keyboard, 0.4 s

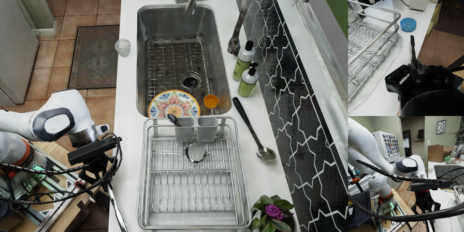R -220 897 254, 33 68 -65, -90 1 -44, 17. Camera 965, 0 86 51, 100 0 0

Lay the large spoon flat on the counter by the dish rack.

> d9 f23 s7 x17
